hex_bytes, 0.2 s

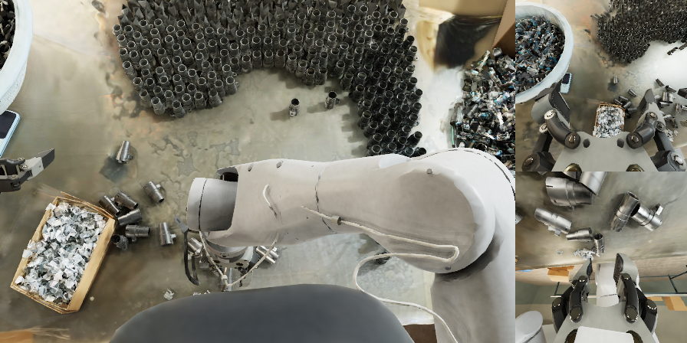R -49 869 83, -2 96 -27, 99 -1 -10, 40. L -376 653 255, 16 57 81, 98 -1 -18, 121. Camera 935, 0 95 31, 100 0 0

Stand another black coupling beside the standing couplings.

7E17F182680F7217E4AAA800800800800800800000
